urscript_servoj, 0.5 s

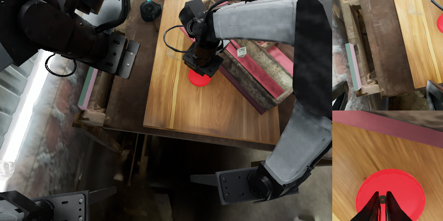R joints 18 117 71 -40 10 62, 360 -186 46, 12 -15 -98, -71 -71 2, 9. L joints -36 88 77 -53 -5 -8, 307 64 240, 40 -19 -89, -45 -89 -2, 90. Camera 54 2 598, 31 -10 -95, -13 -99 6
servoj([0.3142, 2.0336, 1.2369, -0.7058, 0.1797, 1.0866]) # right
rq_move(231) # right
servoj([-0.6293, 1.5374, 1.3401, -0.9163, -0.0864, -0.1363]) # left
rq_move(20) # left

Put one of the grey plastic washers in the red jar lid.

servoj([0.3147, 2.0285, 1.2395, -0.7026, 0.1797, 1.0866]) # right
rq_move(203) # right
